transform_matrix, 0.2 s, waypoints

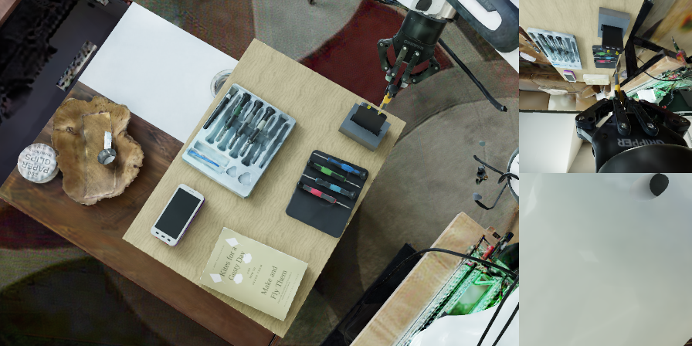R 437 -318 513, -22 69 -69, -95 -30 0, 11. Camera 331 192 1643, 16 -17 -97, -74 -68 0
matrix: 0.205 -0.955 -0.216 0.437 -0.661 -0.298 0.689 -0.318 -0.722 0.001 -0.692 0.513; gripper: 0.011

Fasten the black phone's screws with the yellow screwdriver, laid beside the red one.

matrix: 0.217 -0.947 -0.236 0.440 -0.668 -0.320 0.672 -0.328 -0.712 0.012 -0.702 0.498; gripper: 0.000
